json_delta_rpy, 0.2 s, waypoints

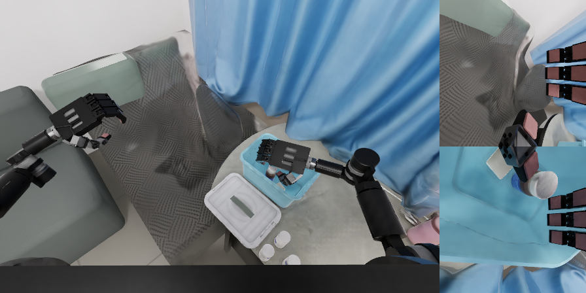R 615 -254 119, -22 61 -76, 96 26 -7, 72, tips -26 91 162, -14 166 191, -19 188 165, -17 207 136. L 703 439 282, -10 -85 -51, -96 22 -17, 69, tips -26 -97 158, -16 -169 179, -23 -192 155, -23 -209 125. Base. Camera 114 1 917, 62 -1 -79, 0 -100 1

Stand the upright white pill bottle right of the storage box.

{"right": {"position": {"x": -1.3, "y": 1.4, "z": 17.8}, "rotation": {"roll": 0.2, "pitch": -0.1, "yaw": -0.1}, "grip": 0.60, "thumb": {"thumb_x": 1.6, "thumb_y": 0.8, "thumb_z": -0.9}, "middle": {"middle_x": -1.1, "middle_y": -1.1, "middle_z": -0.9}}, "left": {"position": {"x": -0.1, "y": -0.4, "z": -0.4}, "rotation": {"roll": 0.0, "pitch": 0.1, "yaw": 0.3}, "grip": 0.56, "thumb": {"thumb_x": 0.3, "thumb_y": 0.1, "thumb_z": 0.6}, "index": {"index_x": -0.2, "index_y": 0.3, "index_z": -0.2}, "middle": {"middle_x": 0.3, "middle_y": -0.4, "middle_z": 0.3}, "ring": {"ring_x": 0.6, "ring_y": -0.9, "ring_z": 0.5}}, "base": {"forward": 0.0, "left": -0.2, "turn_left": 0.0}}
